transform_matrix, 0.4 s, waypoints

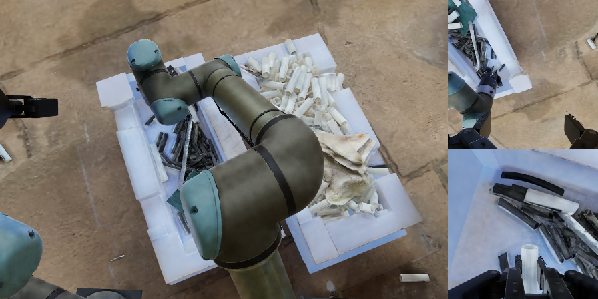R 577 196 42, 0 0 -100, -76 -65 0, 19. L 371 344 496, 50 1 -87, 1 100 2, 88. Camera 77 -6 1075, 36 1 -93, 4 -100 0
right matrix: 0.653 -0.758 -0.003 0.577 -0.758 -0.653 -0.001 0.196 -0.001 0.003 -1.000 0.042; gripper: 0.019
left matrix: -0.866 0.009 0.501 0.371 0.016 1.000 0.009 0.344 -0.500 0.016 -0.866 0.496; gripper: 0.088

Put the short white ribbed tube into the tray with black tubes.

right matrix: 0.653 -0.758 -0.002 0.575 -0.758 -0.653 -0.001 0.195 -0.001 0.002 -1.000 0.030; gripper: 0.000
